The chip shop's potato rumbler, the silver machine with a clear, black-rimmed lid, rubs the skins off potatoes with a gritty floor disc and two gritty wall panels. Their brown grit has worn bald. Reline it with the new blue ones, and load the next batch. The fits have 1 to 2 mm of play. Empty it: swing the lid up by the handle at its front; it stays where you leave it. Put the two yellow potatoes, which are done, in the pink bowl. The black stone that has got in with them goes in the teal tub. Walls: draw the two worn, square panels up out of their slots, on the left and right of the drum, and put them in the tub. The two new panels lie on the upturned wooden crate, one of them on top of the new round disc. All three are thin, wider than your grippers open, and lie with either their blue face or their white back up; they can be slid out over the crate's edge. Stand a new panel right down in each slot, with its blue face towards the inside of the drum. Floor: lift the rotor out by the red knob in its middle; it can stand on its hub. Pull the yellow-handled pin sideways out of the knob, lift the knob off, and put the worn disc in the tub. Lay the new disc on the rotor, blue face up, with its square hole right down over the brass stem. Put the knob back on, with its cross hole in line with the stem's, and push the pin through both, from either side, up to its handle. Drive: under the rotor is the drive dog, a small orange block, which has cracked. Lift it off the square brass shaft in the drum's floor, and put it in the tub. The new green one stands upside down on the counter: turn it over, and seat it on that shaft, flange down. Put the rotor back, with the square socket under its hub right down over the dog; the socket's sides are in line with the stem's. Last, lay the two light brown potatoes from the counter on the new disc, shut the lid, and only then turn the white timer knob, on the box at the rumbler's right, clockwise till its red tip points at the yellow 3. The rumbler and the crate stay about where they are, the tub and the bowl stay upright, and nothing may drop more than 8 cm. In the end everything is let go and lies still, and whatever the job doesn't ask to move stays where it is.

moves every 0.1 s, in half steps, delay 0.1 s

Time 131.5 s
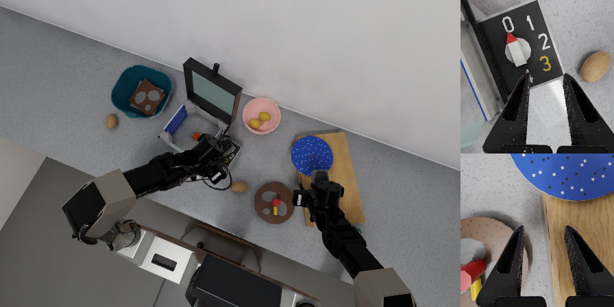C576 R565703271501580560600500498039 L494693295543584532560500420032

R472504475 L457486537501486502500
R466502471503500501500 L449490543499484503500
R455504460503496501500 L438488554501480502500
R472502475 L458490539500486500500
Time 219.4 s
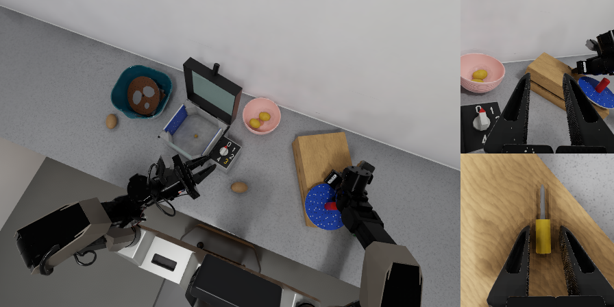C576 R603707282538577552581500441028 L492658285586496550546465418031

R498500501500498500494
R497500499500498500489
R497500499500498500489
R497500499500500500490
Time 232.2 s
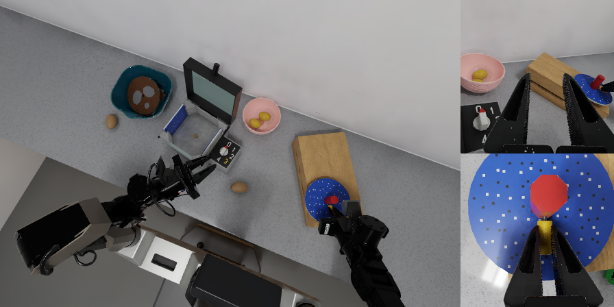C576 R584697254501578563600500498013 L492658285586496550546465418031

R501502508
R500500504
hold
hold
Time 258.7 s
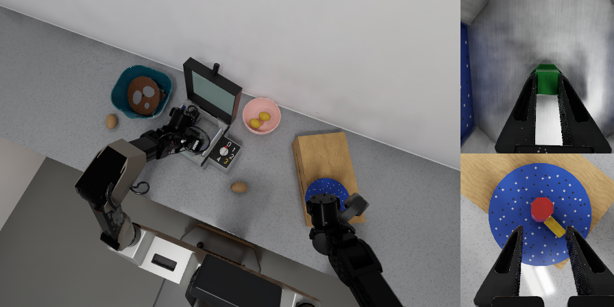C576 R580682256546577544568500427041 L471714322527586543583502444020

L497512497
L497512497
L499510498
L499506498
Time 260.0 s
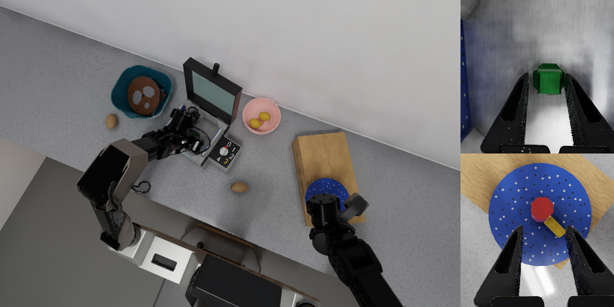C576 R580682256546577544568500427041 L470715322526587542583502444034

hold
L495470493
L490440487
L493424488
L497422493507500495500
L498452496
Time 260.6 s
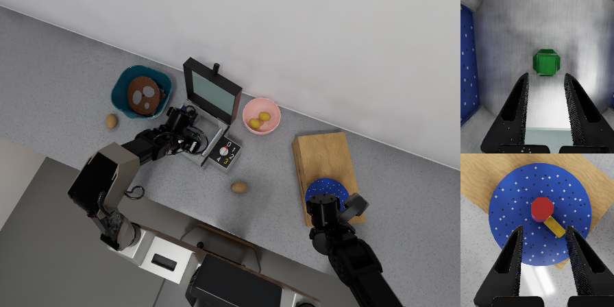C576 R580682256546577544568500427041 L468706318525588540583502444034

L500478500
L501492502
hold
hold
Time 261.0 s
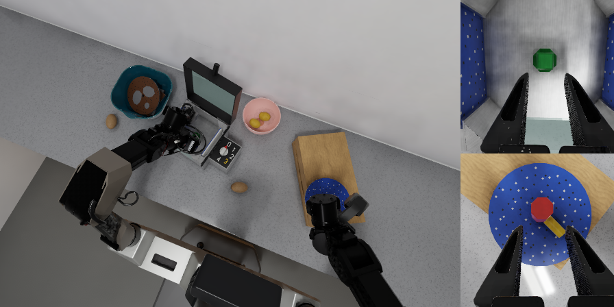C576 R580682256546577544568500427041 L469703318526587542583502444034

R505520507
R509538511502498499500
R519544514
R523544514
R522538517
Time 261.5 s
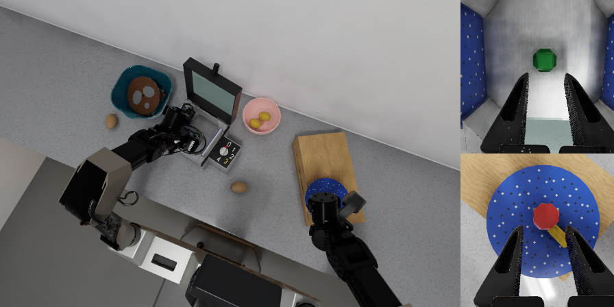C576 R583688259546576546570501428041 L469702318526587542583502444034

R520534516
R512520508
R505510502
R501502502500500500460
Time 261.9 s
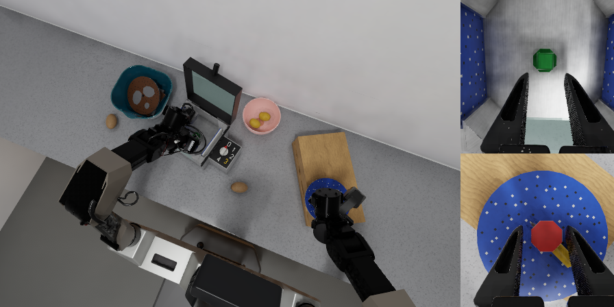C576 R585693261547576545569501428041 L469702318526587542583502444034

R501502502500500500460
R500500500500500500474
R500500500500500500477
R500500500500500500477
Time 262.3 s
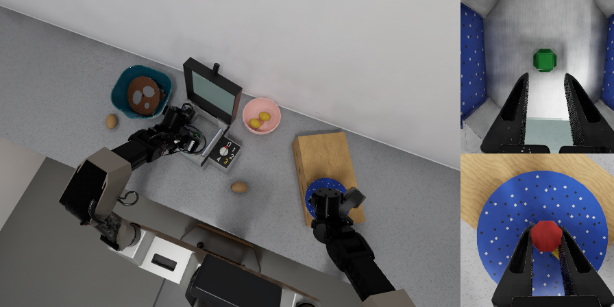C576 R585693261547576545569501428024 L469702318526587542583502444034

R500500500500500500477
R500478500
R500454500
R502444504
R502434510509502501490
R501452513511502500490
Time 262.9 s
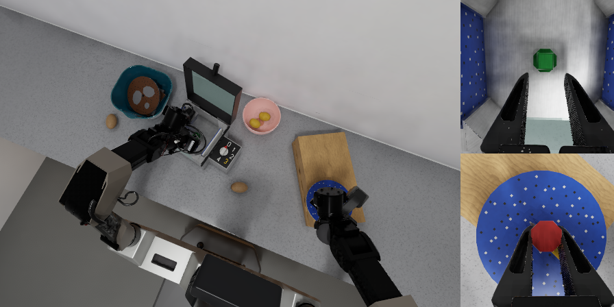C576 R585687260546578542570498428024 L469702318526587542583502444034

R499472509508500499490
R500484506
R502486506
R502486506
R502486506
R502488504
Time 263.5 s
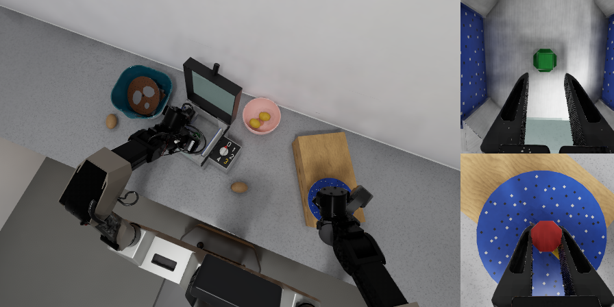C576 R585685260546577544570499428024 L469702318526587542583502444034

R500490504
R499494503
hold
hold
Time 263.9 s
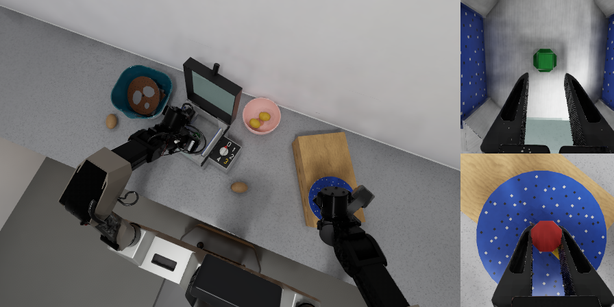C576 R585683261546576545569500428024 L469702318526587542583502444034

hold
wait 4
R481504512500486500490
R460508523501470502490
R446510531502462504490
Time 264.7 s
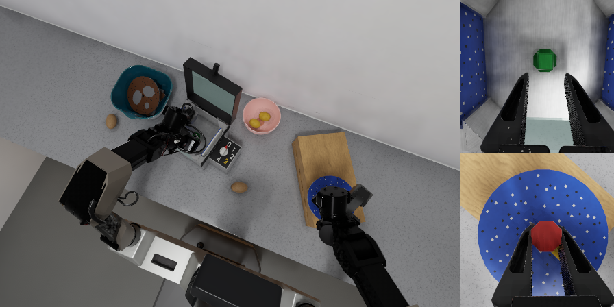C576 R582684263542576550576500436024 L469702318526587542583502444034

R445510529502462504490
R445508529502462504490
R445508529499462503490
R445508529499460503490
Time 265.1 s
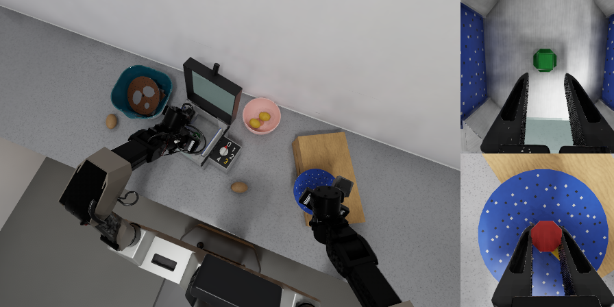C576 R571685269525577559591501459024 L469702318526587542583502444034

R444506532501460502490
R447502533503462503490
R445504534502462504490
R447508535502462504490
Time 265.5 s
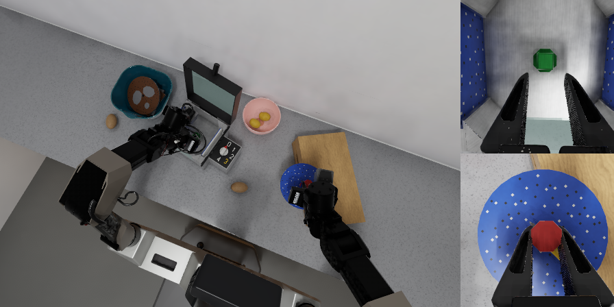C576 R560686274507577563599501487024 L469702318526587542583502444034

R449512534503460503490
R452514535503462501490
R454514536501462502490
R454518536501462502490
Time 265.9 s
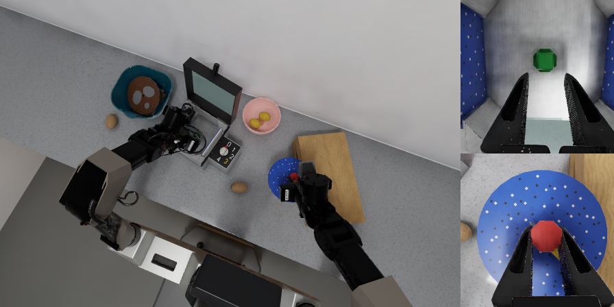C576 R550689280489577562599501516024 L469702318526587542583502444034

R456520536501462502490
R461526536501462502490
R465528536503462501490
R472536538503462501490
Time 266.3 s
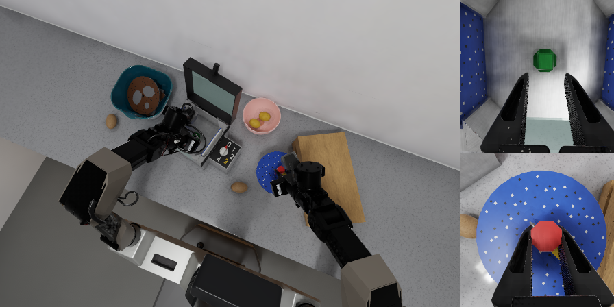C576 R542694286472577557590500543024 L469702318526587542583502444034

R476540536501462502490
R482552536501464502490
R484560535501466502490
R490562524499478503490
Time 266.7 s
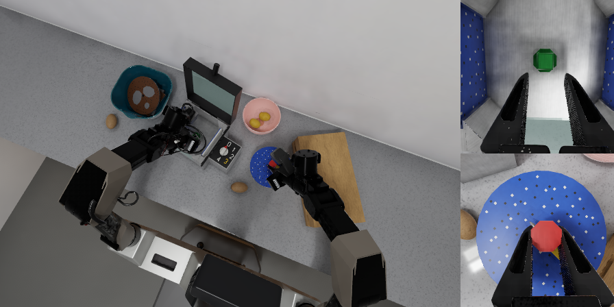C576 R538704292459577548575499566024 L469702318526587542583502444034

R495558513499488503490
R496550506501494502490
R497546503
R496528500
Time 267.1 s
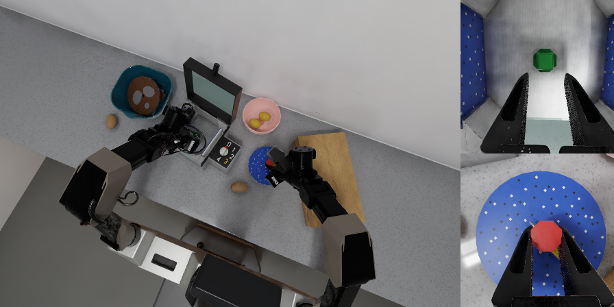C576 R538715294457578546572499569024 L469702318526587542583502444034

R497510499
R498506496499498503517
R498506494499498503517
R498506494497498503513
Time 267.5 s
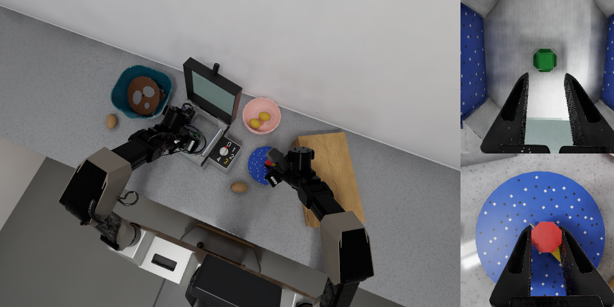C576 R538714295456576549572498569038 L469702318526587542583502444034

R498514490494498502500
R499516492
R500512494
R500508496
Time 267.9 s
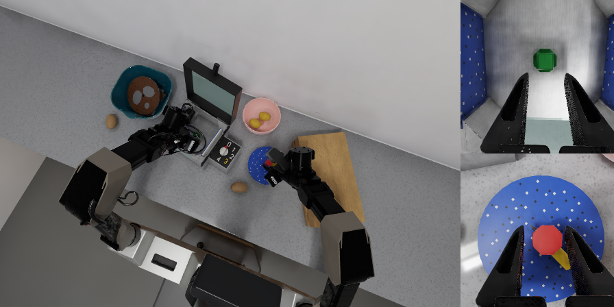C576 R537714294455576547572499570039 L469702318526587542583502444034

R508472492
R514438488
R515420489
R513420495
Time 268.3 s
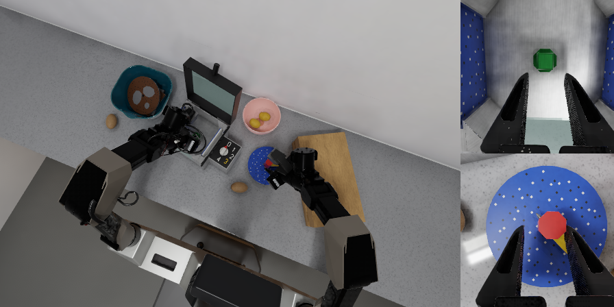C576 R539707292455577546572500570039 L469702318526587542583502444034

R507458495
R504486500
R500500500
hold
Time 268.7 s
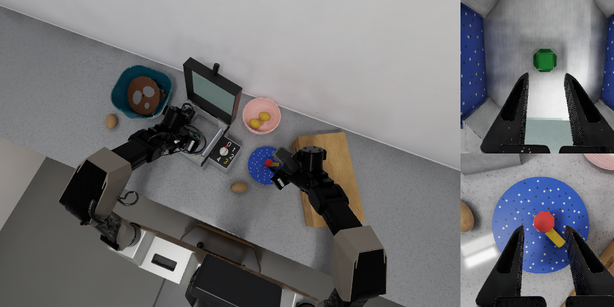C576 R540702291455576547572500570039 L469702318526587542583502444034

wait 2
R518490480502508499500 L518480492500502500505
R537484459503518501500 L537458485501504497505
R551476446503524501500 L551450481504506494500
R553476445504526500500 L552454478504506494500
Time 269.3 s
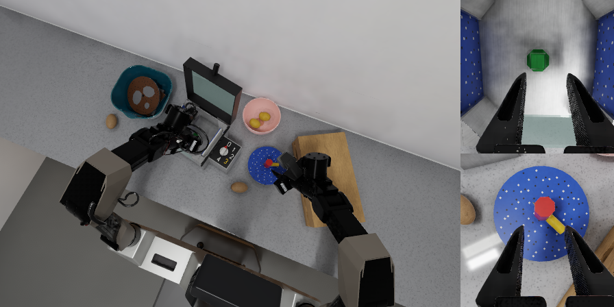C576 R545699285459575551578500562039 L473698317527587541582501443038

R549480445504524500500 L550458479505506496500
R548482443504522500500 L554468478505508496500
R550482442504524500500 L561476475505508496500
R547480446504524500500 L560482473503508497500
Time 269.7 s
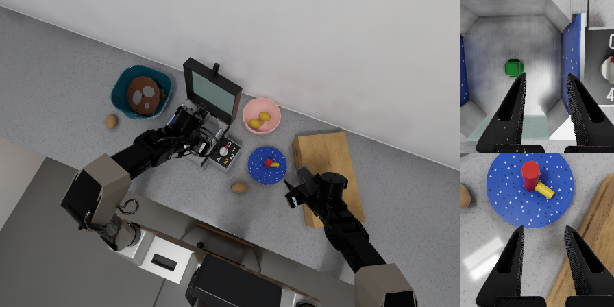C576 R555696275468573560587498549039 L482691313531585543581501441038

R547480446504524500500 L564490471502508495500
R549480445505524502500 L566500470503508497500
R549482445505524502500 L568506470503508497500
R549480447504524500500 L571510468503508497500
